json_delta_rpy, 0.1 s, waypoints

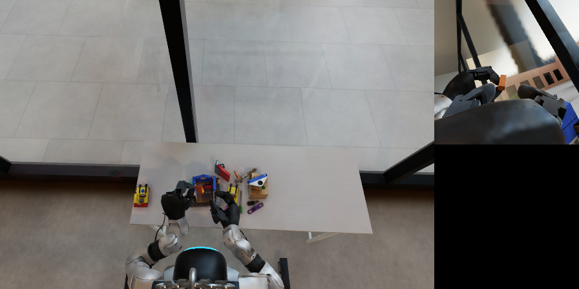R 279 -34 202, 54 66 52, 84 -38 -39, 31, tips -21 68 129, -22 106 124, -51 43 53. L 310 48 224, 75 -55 -36, 55 22 81, 5, tips 19 76 122, 12 81 120, 47 33 51. Camera 31 -30 1110, 45 -1 -89, 0 -100 2

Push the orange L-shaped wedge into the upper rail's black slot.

{"right": {"position": {"x": -4.8, "y": 7.2, "z": -1.0}, "rotation": {"roll": 0.5, "pitch": 0.9, "yaw": 1.6}, "grip": 0.29, "thumb": {"thumb_x": 0.0, "thumb_y": -0.1, "thumb_z": 0.0}, "index": {"index_x": 0.0, "index_y": 0.1, "index_z": 0.0}}, "left": {"position": {"x": -5.2, "y": -11.2, "z": -4.1}, "rotation": {"roll": -1.1, "pitch": -2.5, "yaw": 0.0}, "grip": 0.00, "index": {"index_x": 0.2, "index_y": 0.6, "index_z": 0.3}}}
